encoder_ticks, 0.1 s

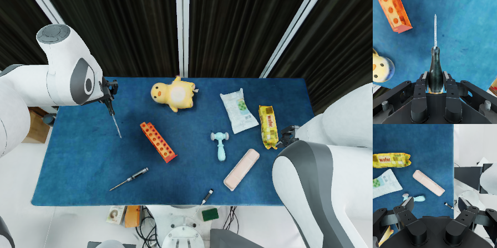R joints -1 -41 0 -154 0 112 45, 326 -253 302, -2 -1 -100, -100 1 2, 85. L joints 3 7 4 -128 1 140 118, 554 320 181, 8 3 -100, -39 92 -1, 28. Camera 197 5 833, 39 1 -92, 6 -100 2
2037,1586,2053,299,2047,3321,2559,85,2079,2128,2094,588,2057,3644,3394,28

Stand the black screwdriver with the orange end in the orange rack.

2037,1586,2053,299,2047,3321,2559,85,2039,1996,2072,446,2228,3756,3134,0
